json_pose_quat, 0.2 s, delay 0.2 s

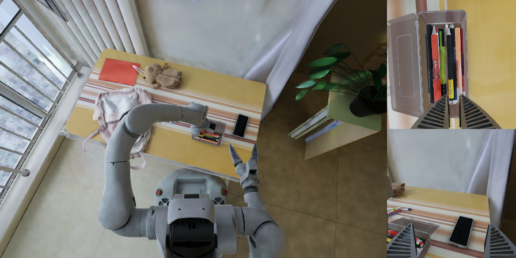R 335 -265 198, 93 -1 -38, 0 -100 1, 119. L 447 -37 60, 0 -1 -100, -95 31 -1, 17. Camera 52 2 1277, 33 -1 -94, -1 -100 1
{"right": {"position": [0.335, -0.265, 0.198], "rotation": [0.004, 0.830, 0.000, 0.558], "gripper": 0.119}, "left": {"position": [0.447, -0.037, 0.060], "rotation": [0.002, 0.589, -0.808, 0.006], "gripper": 0.017}}

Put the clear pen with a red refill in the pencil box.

{"left": {"position": [0.446, -0.038, 0.077], "rotation": [0.003, 0.590, -0.807, 0.005]}}
